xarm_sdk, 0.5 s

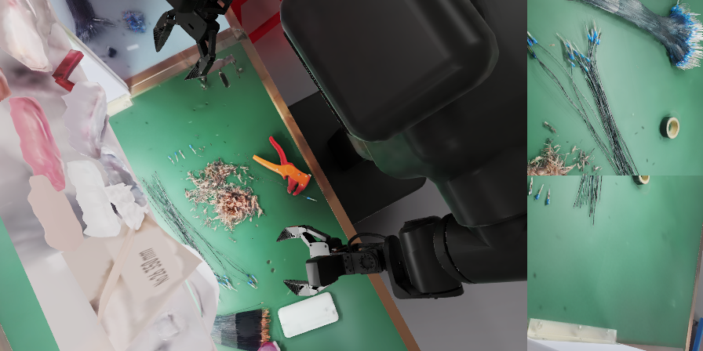R 275 -335 185, 79 22 -58, 29 -96 2, 95. L 253 186 158, 70 -24 -67, -31 -95 2, 89. Camera 234 77 1001, -5 -10 -99, -89 46 0
right.set_servo_cartesian([275.3, -335.4, 185.5, 177.8, -54.7, 18.4])
right.set_gripper_position(850)
left.set_servo_cartesian([253.0, 185.6, 158.4, 178.6, -47.8, -16.8])
left.set_gripper_position(799)

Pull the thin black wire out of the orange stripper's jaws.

left.set_servo_cartesian([231.5, 76.0, 112.1, 178.8, -31.8, -48.0])
left.set_gripper_position(489)
